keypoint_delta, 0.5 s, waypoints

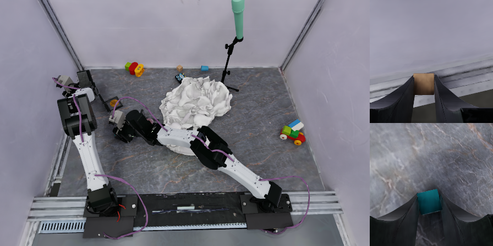R -292 882 454, -90 39 21, 23 1 97, 28. L -561 896 651, -89 43 16, 18 1 98, 24. Camera 902, 2 86 51, 100 -2 0

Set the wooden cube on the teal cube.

R523472480504499519495498481 L509453487499503487504502520
